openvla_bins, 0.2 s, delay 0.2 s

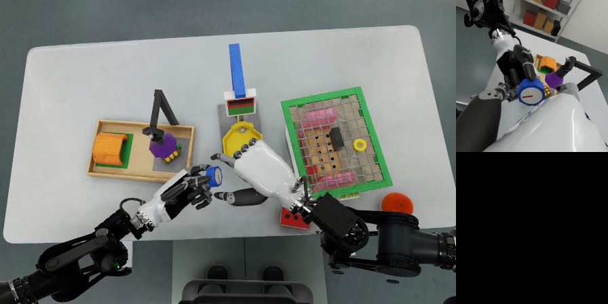R -14 47 717, -81 7 59, -12 -99 -4, 62, tips 42 83 228, 51 165 223, 11 109 168, -6 123 161, -22 138 155. L -31 53 725, 83 -38 -41, 34 -23 91, 38, tips -39 92 230, -48 149 230, -16 105 170, 1 120 164, 17 134 159. Camera 869, -5 -29 -96

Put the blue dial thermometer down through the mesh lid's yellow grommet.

126 128 129 129 128 128 163 128 128 128 128 128 128 128 128 128 128 128 128 128 128 128 128 128 128 128 128 128 60 128 128 128 128 128 128 128 128 128 128 128 128 128 128 128
